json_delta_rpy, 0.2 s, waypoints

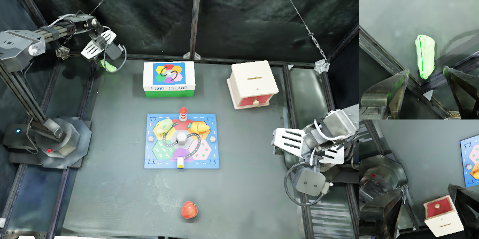R -80 -267 281, 0 0 -100, 25 97 0, 59. L 365 365 61, 1 0 -100, -82 58 -1, 50. Camera -271 19 890, 41 1 -91, 5 -100 1

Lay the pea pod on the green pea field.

{"right": {"rotation": {"roll": 0.0, "pitch": 0.0, "yaw": 0.1}, "grip": 1.00}, "left": {"position": {"x": -1.0, "y": 0.0, "z": -18.1}, "rotation": {"roll": 0.0, "pitch": -0.1, "yaw": 0.4}, "grip": 0.85}}
